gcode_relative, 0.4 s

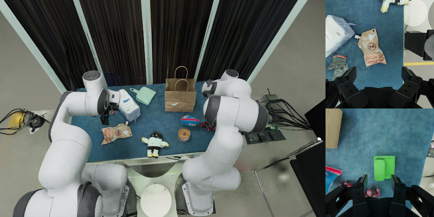R 501 -424 122, -1 0 -100, 20 -98 0, 45. L 325 250 309, -1 2 -100, -100 1 1, 85. Camera -191 -11 1220, 52 -3 -85, -3 -100 2

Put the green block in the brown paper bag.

T1 G91 G1 X-0.7 Y-0.8 Z-37.1 A-0.2 B0.0 C1.5 S45.0
